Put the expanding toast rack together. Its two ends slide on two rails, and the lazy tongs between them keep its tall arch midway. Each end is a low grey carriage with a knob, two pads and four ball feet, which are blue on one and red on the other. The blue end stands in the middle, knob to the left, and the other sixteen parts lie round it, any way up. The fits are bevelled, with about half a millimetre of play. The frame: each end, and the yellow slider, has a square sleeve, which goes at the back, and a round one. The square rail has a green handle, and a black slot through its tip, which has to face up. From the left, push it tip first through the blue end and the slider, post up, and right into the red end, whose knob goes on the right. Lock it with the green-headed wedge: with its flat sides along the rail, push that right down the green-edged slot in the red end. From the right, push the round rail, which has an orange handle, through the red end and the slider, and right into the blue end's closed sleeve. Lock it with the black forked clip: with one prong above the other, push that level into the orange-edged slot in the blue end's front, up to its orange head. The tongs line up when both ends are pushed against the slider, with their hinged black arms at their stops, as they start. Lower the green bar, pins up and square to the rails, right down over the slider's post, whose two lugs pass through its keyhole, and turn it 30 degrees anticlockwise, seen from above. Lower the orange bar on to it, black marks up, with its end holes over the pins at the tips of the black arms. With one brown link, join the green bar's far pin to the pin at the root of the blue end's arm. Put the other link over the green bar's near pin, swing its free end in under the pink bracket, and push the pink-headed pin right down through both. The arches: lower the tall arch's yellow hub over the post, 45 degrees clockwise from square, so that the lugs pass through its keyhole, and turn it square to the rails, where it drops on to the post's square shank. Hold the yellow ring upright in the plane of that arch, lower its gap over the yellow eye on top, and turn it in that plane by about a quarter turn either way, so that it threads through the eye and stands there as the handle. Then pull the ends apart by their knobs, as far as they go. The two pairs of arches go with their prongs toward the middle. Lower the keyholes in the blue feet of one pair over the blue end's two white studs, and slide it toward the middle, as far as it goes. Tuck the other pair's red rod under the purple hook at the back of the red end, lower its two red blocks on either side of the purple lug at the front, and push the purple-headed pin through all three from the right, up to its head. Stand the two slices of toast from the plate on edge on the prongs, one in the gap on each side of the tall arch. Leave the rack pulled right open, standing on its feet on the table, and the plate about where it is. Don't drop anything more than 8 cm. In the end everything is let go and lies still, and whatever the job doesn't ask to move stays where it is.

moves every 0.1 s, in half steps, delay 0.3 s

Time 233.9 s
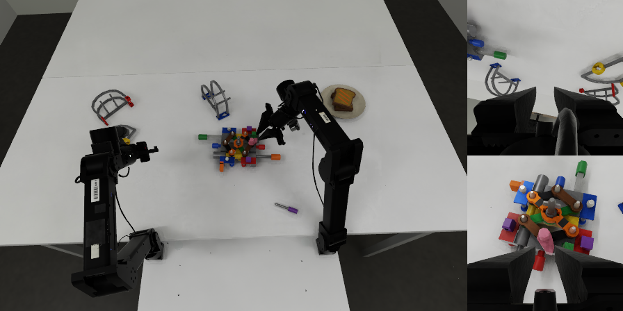C561 R518702382437577486479500598024 L424685359512575565402520495025

hold
hold
L483496519496490498500
L466490536490482498500
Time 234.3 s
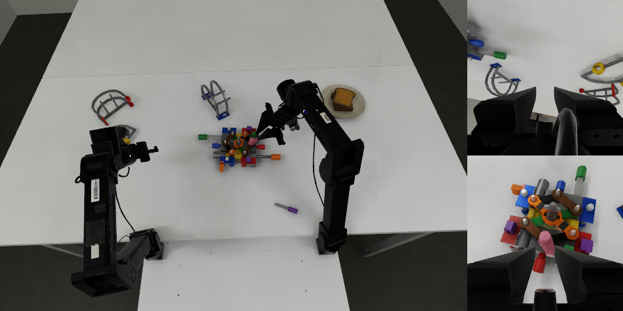C561 R518701382436576486479500598024 L423684359512575565402520495025

L454492548486474497500
L452498546484472497500
L450500544486472495500
L450504544486472495500
L450510544486474497500
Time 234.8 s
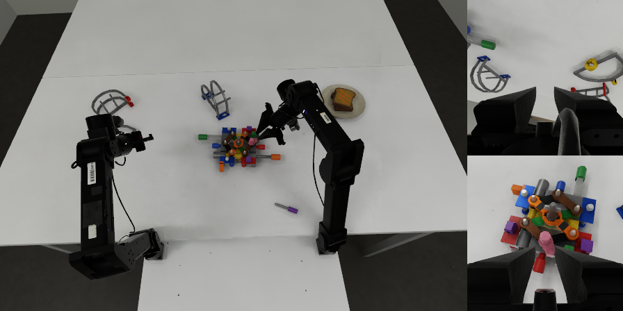C561 R518701382436576486479500598024 L416682368505580560404521481025

L448512544486474499500
L446516541486472499500
L446518541486472497500
L446522537486474497500
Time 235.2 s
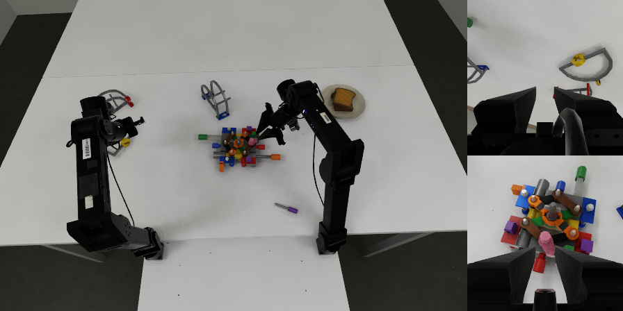C561 R518701382436576486479500598024 L407683377498584554409521465025

L446526535486474499500
L446530533486474499500
L446532533488474499500
L447536529488474499500
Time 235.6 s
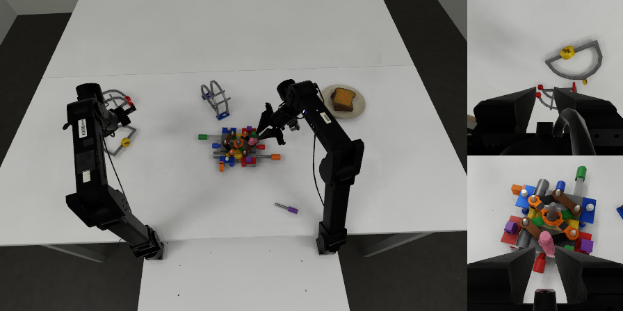C561 R518701382436576486479500598024 L396687387490588546417518448025

L447538527488474499500
L445542525486474499500
L445544523486476501500
L447548519486476501496
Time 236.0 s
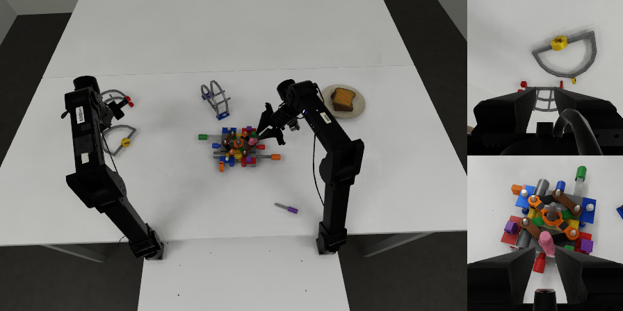C561 R518701382436576486479500598024 L386693394485591538426515435025

L449550518486476501500
L447552515488476501500
L447554511488476501500
L466536504490484502500
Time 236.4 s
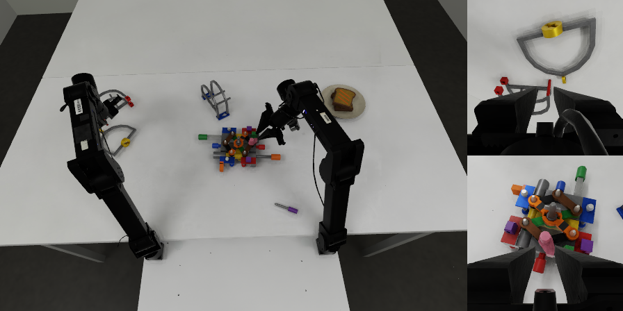C561 R518701382436576486479500598024 L377700399480593531435511425022

L472534501490486502500
L472534503492486502500
L468540500490484502500
L478530497492488502500
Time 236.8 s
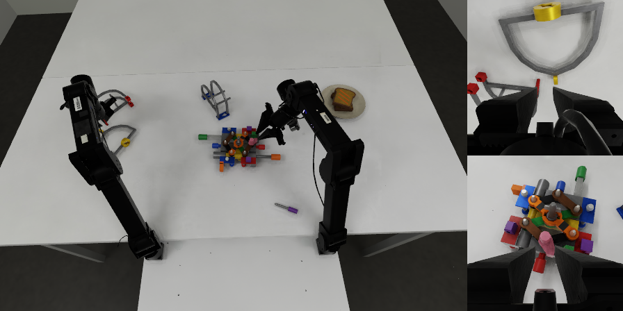C561 R518701382436576486479500598024 L370706402477594525443507419022

L484524495492490502500
L484524497494492502500
L482528495492492502500
L482524495492492502500
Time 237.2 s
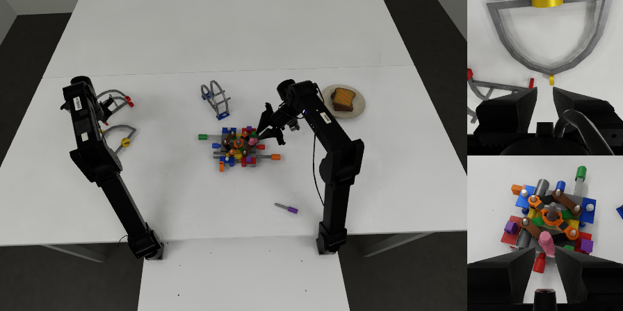C561 R518701382436576486479500598024 L366711403475595521448505415022

L484522495494492502500
L486522495494492502500
L486524495494494502500
L488522495492494502500
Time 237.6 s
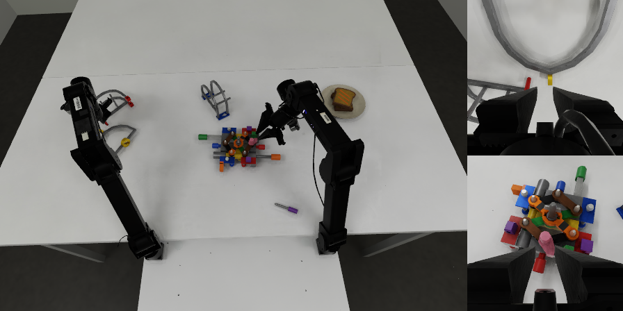C561 R518701382436576486479500598024 L364714403474595518451504413022

L490516496494496502500
L494512492494496502500
L496512492494496502500
L496510492
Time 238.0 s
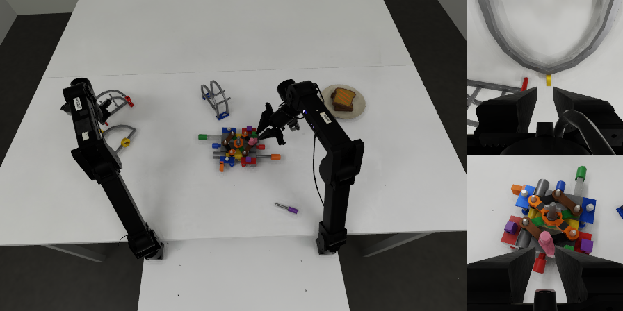C561 R518701382436576486479500598024 L362715404473595517453503412022

L496510494
L498508496
L500506498
hold
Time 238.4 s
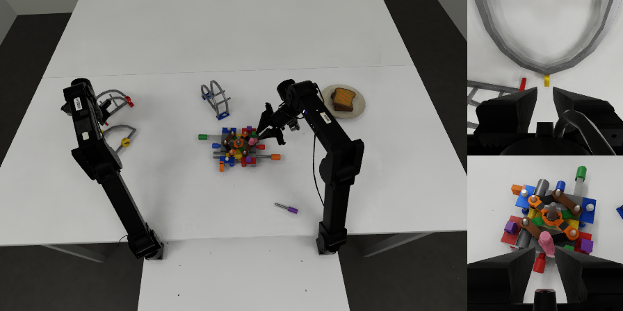C561 R518701382436576486479500598024 L362716403473595515454501411022

hold
hold
L498516502
L494528504
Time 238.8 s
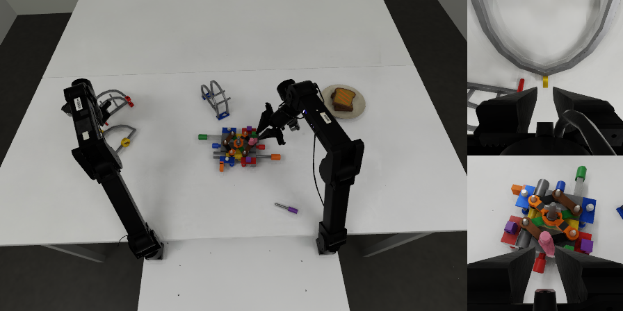C561 R518701382436576486479500598024 L362717403472595514455500411022

L492528506
L490524508
L488520505
L490518506
L492508504
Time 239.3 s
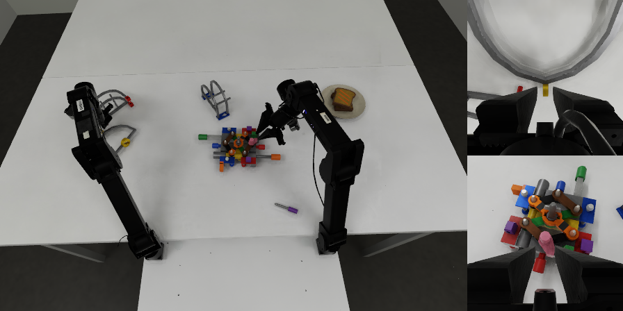C561 R518701382436576486479500598024 L361722403473595513455499411022

L496502504
L498500502502500498478
L496500502502500498478
L498498502502500498492
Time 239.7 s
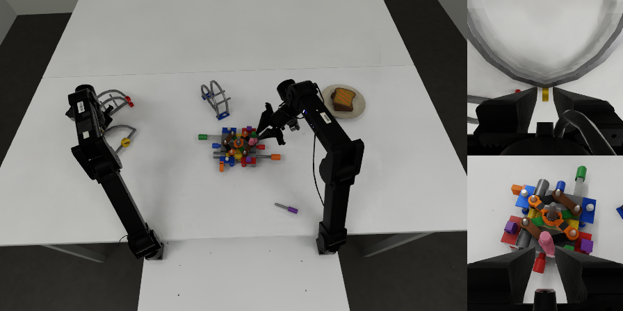C561 R518701382436576486479500598024 L360724403473595513455500411022

L498498502502500500493
L500500502502502500493
L500500502502502500493
L500480502
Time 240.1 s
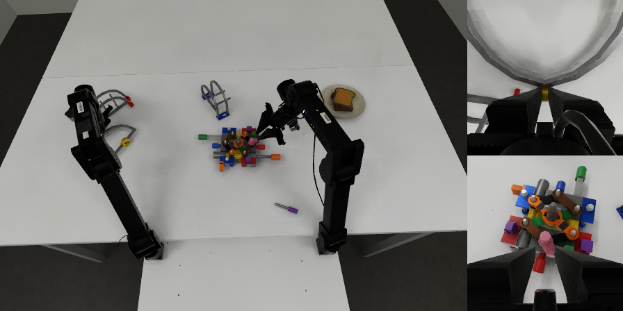C561 R518701382436576486479500598024 L360724403473595514455500410008

L500460502
L502446498
L504448494
L506474490
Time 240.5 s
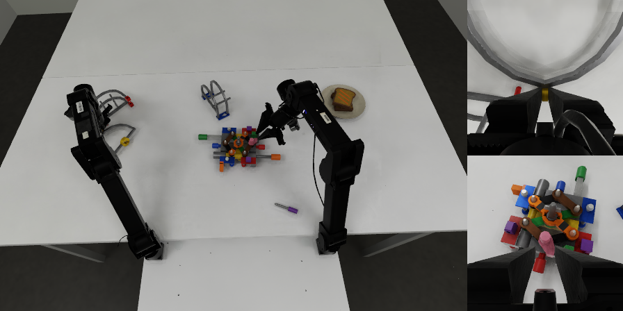C561 R518701382436576486479500598024 L359721404472595516455502411008

L506496490494500498493
L504502494
L502500496
L502498496
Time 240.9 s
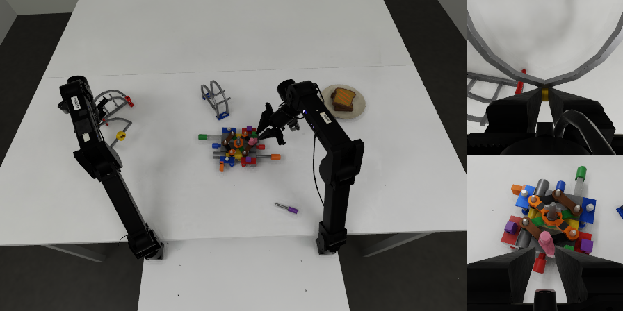C561 R518701382436576486479500598024 L359714404473595515455501411008

hold
hold
L502494500
L502494500
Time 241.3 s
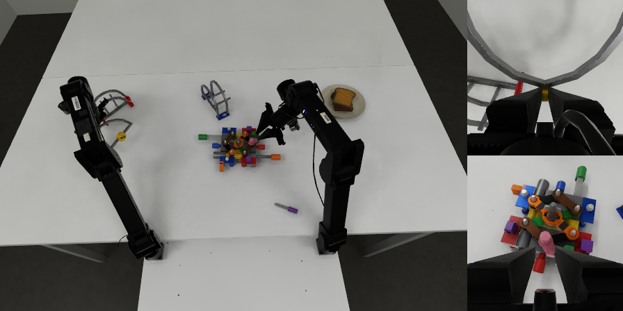C561 R518701382436576486479500598024 L360715404473595514455500411008

L500496500
hold
hold
hold
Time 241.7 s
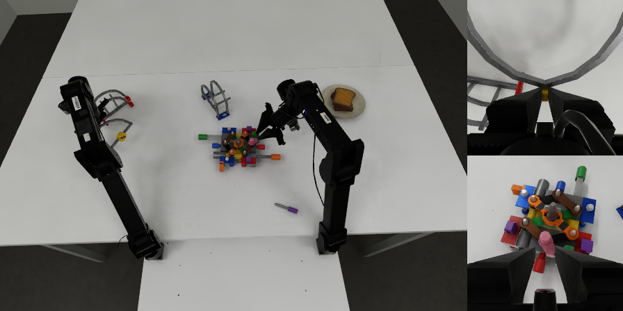C561 R518701382436576486479500598024 L360715404473595514455501411008

hold
L521486515508504496493
L545472528514508493493
L562462539520512491493
L568462541521514489493
L562466539521512489493
L562468535521512489493
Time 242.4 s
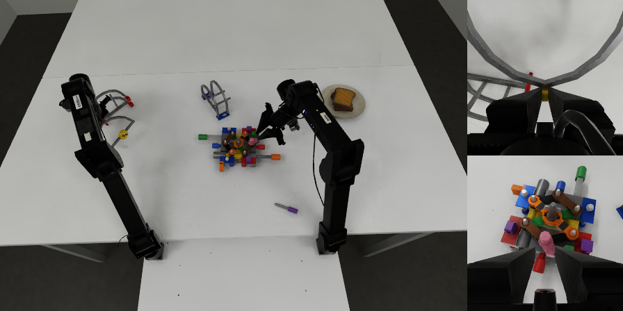C561 R518701382436576486479500598024 L368709408477595523450509414008

L564466537523512489493
L566466539523514489493
L568472541521514487493
L568476539521514487493
